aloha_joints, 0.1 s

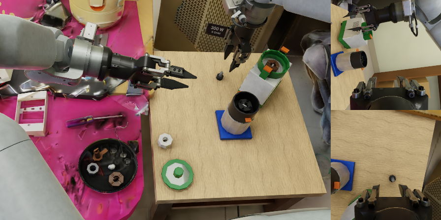R joints -129 -82 59 59 60 -13 -58, 614 -135 92, 1 1 -100, 99 16 1, 43. L joints 125 57 -46 -87 -144 29 70, 446 33 240, -10 -98 -19, -16 -17 97, 45. Camera 3 205 869, 50 -16 -85, -9 -99 14
[2.182, 0.988, -0.810, -1.514, -2.509, 0.502, 1.229, 0.46, -2.245, -1.426, 1.037, 1.024, 1.049, -0.225, -1.019, 0.44]

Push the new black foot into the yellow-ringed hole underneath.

[2.182, 0.988, -0.810, -1.514, -2.509, 0.502, 1.229, 0.47, -2.291, -1.439, 1.036, 0.977, 1.029, -0.181, -1.018, 0.45]
